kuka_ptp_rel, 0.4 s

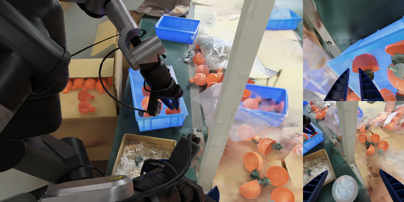R joints 47 -37 -46 -125 75 -59 33, 241 -405 259, 74 33 -59, 41 -91 0, 102. L joints -81 24 -94 -83 -131 -57 -44, 432 -33 80, 39 -12 -91, -57 75 -34, 18. Camera 14 -645 774, 34 66 -67, 89 -46 0

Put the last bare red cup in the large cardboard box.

L: PTP_REL {A1 -4.95, A2 5.22, A3 3.06, A4 -9.60, A5 3.79, A6 -5.30, A7 -1.04}
L: GRIP(26.3)
